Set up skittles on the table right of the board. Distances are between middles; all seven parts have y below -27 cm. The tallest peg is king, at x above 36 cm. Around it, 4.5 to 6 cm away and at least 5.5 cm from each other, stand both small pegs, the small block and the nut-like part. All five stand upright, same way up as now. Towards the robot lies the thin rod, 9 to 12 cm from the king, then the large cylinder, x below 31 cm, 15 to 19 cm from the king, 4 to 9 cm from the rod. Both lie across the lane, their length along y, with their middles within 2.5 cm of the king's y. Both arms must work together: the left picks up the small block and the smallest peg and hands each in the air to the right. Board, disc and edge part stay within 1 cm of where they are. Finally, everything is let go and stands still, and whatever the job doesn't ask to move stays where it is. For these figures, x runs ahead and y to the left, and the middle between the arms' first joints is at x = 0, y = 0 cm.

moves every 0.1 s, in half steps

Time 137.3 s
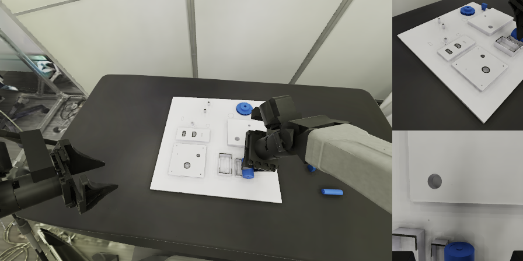C558 R531625291481594527597522488029 L440601281566551555565498424074

R498422518523500505500
R497426516523500505500
R498440511518500502500
R499456509511500502500
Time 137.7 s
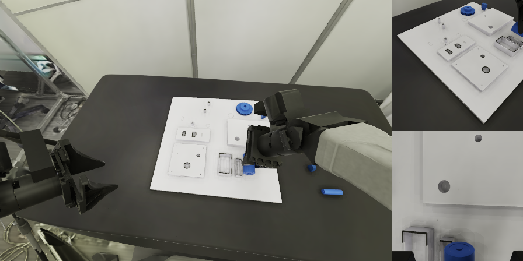C558 R531619293481593533597524489029 L440601281566551555565498424074

R498464507510500503500
R498464507510500503500
R498464507510500503500
R498466507510500503500
R500474506507500502500
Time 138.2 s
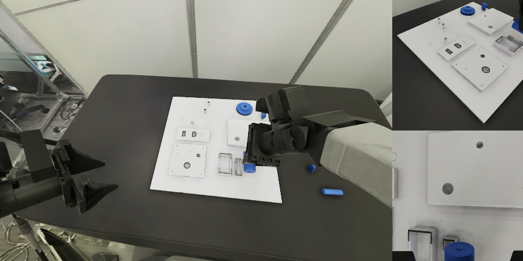C558 R531616293480591536596525490029 L440601281566551555565498424074

R501486504
hold
hold
hold
hold
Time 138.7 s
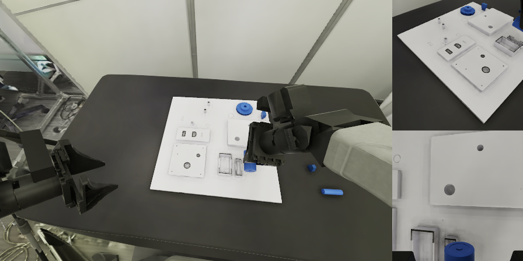C558 R531615293480591536596525490029 L440601281566551555565498424074

R508486499500510500500
R514476493497518499500
R534468482495534498500
R549466476497544497500
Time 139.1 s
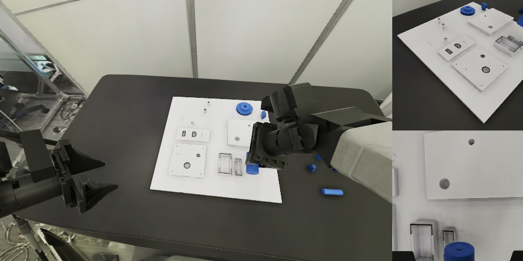C558 R532613291482592534596524485029 L440601281566551555565498424074

R568476472497552497500
R580494461492556496500
R582518444483558495500
R580532438480558497500
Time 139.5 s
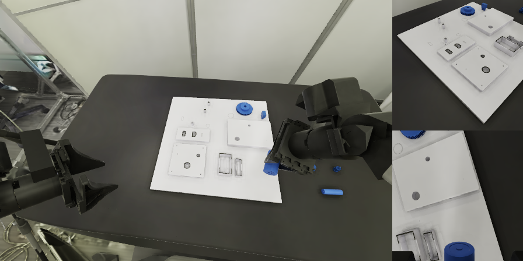C558 R542606288493592539589524461029 L440601281566551555565498424074

R578534439480556497500
R579530441482556498500
R576528439484556497500
R574528438484556497500
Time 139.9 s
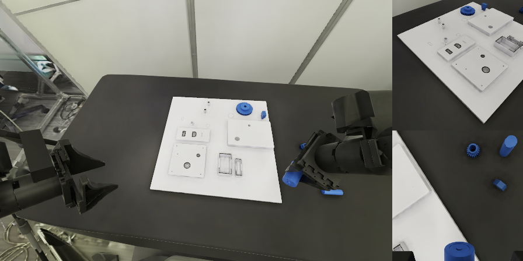C558 R556607280505594533572519434029 L440601281566551555565498424074

R574528438484556497500
R574528438484556497500
R574528438482556498500
R573530436482556498500
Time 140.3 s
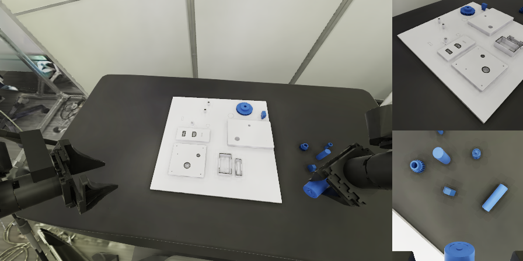C558 R568607273515596525551514415029 L440601281566551555565498424074

R571532437484554497500
R569534436484554497500
R567540436482554498500
R565544437482554498500
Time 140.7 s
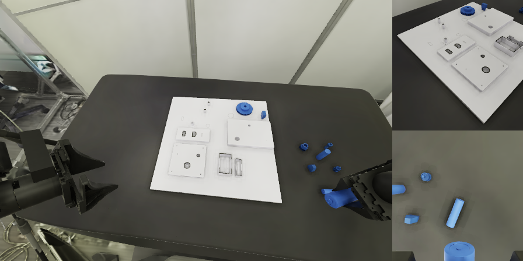C558 R580609266522596516526510404029 L440601281566551555565498424074

R557558440482554498500
R546568444483550500500
R528564454484538502500
R515568465485530501500
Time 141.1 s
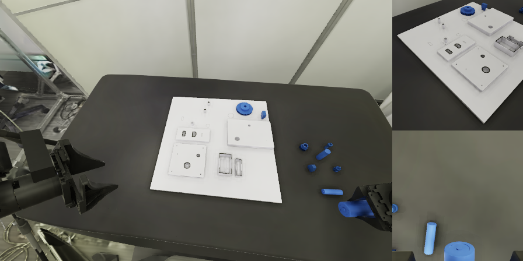C558 R588613261527596508504507400029 L440601281566551555565498424074

R505570473486522503500
R500574470484520503500
R498568471483518506500
R498562471485516505500
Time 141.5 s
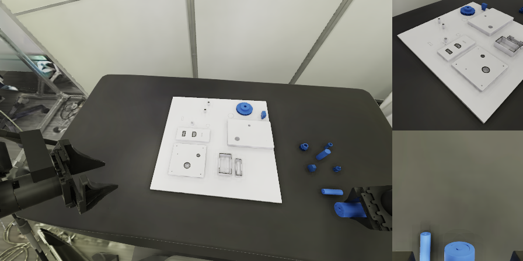C558 R589618261527596504496506400029 L440601281566551555565498424074

R498554471487512505500
R496552472487508505500
R496554472487506505500
R494556470487504505500
